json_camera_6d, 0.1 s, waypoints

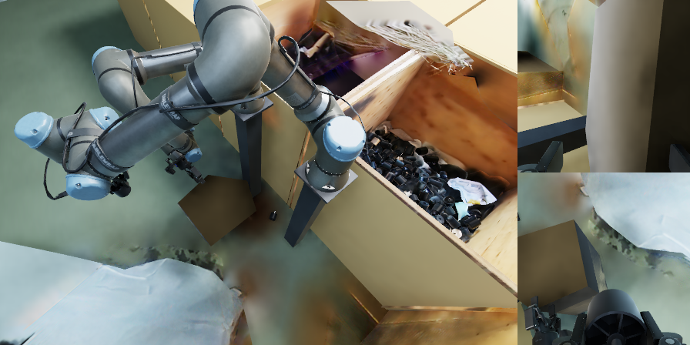R -464 49 790, 8 50 86, -90 42 -15, 47. L -301 54 1253, 56 76 34, -50 -2 87, 88. Camera 1674, 0 -49 -87
{"right": {"position": [-0.464, 0.049, 0.790], "rotation": [0.434, 0.762, -0.480, -0.897, 0.416, -0.151], "gripper": 0.047}, "left": {"position": [-0.301, 0.054, 1.253], "rotation": [-0.660, 0.655, -0.368, -0.501, -0.018, 0.866], "gripper": 0.088}}

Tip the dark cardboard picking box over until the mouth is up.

{"right": {"position": [-0.465, 0.049, 0.790], "rotation": [0.434, 0.762, -0.480, -0.897, 0.415, -0.152], "gripper": 0.007}, "left": {"position": [-0.292, 0.060, 1.247], "rotation": [-0.659, 0.657, -0.366, -0.500, -0.019, 0.866], "gripper": 0.088}}
